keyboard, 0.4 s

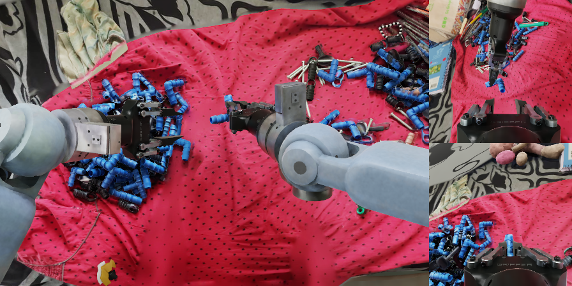R 30 1006 447, -38 71 59, 93 28 25, 11. L -62 940 378, 63 70 35, -3 47 -88, 37. Camera 1107, 0 94 34, 100 0 0

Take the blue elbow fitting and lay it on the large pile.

R> a15 r13 s15 i1 e6 j5 x11 L> d2 f3 s2 x1
